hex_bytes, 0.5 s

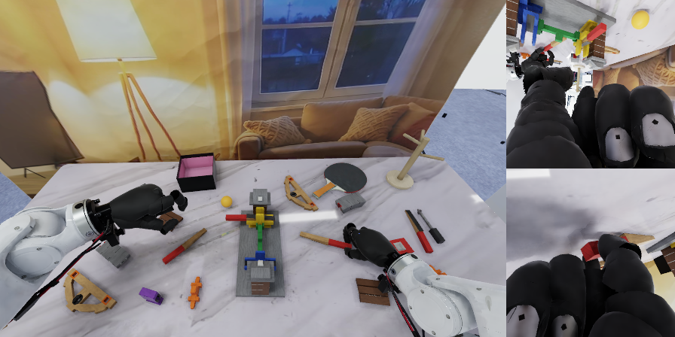R 255 593 297, -55 80 23, -38 0 -92, 12, tips -50 -119 188, -39 -137 194, -50 -116 104, -25 -109 113, -14 -106 107. L -177 422 286, 76 65 -4, 36 -38 85, 19, tips -17 124 206, -6 138 204, -23 116 122, -2 109 119, 11 106 112. Camera 619, -1 69 72, 100 2 0

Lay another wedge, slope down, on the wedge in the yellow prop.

3747E86F76CF7566AFFFF800800800800800800800800800800800800800800800800800800800800800C37800800800800800800800800800800800800800800800
